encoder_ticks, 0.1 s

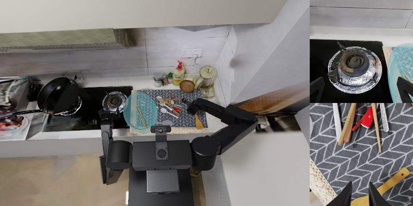R joints -61 56 89 -97 -69 9 55, 406 -243 100, 13 22 -97, 81 -58 -3, 22. L joints -7 -18 18 118 26 -5 -46, 401 347 199, 93 1 -37, 2 -100 3, 100. Camera -171 23 1298, 48 0 -88, -3 -100 -2
1348,2685,3063,940,1263,2151,2674,22,1969,1841,2248,3385,2340,1994,1522,100

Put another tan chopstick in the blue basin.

1314,2633,3062,1015,1276,2231,2674,22,1969,1841,2248,3385,2340,1994,1522,99
